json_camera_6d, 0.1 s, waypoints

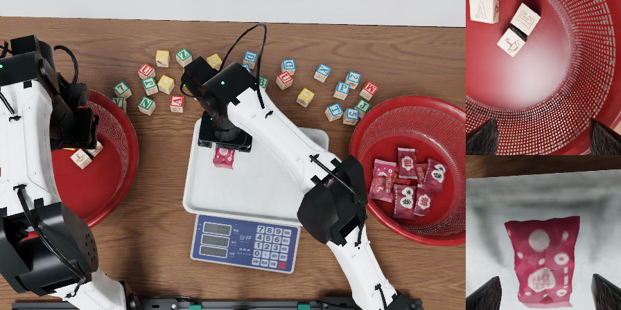R -16 -22 867, -4 36 93, 99 13 -1, 62. L -303 -22 773, -3 36 93, 100 0 4, 62. Camera 913, 4 -35 -94
{"right": {"position": [-0.016, -0.022, 0.867], "rotation": [0.124, -0.926, 0.357, 0.992, 0.129, -0.011], "gripper": 0.062}, "left": {"position": [-0.303, -0.022, 0.773], "rotation": [-0.010, -0.935, 0.355, 0.999, 0.003, 0.035], "gripper": 0.062}}

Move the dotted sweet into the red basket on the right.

{"right": {"position": [-0.015, -0.014, 0.884], "rotation": [0.128, -0.923, 0.363, 0.991, 0.128, -0.024], "gripper": 0.062}, "left": {"position": [-0.303, -0.022, 0.773], "rotation": [-0.013, -0.935, 0.355, 0.999, -0.001, 0.036], "gripper": 0.062}}
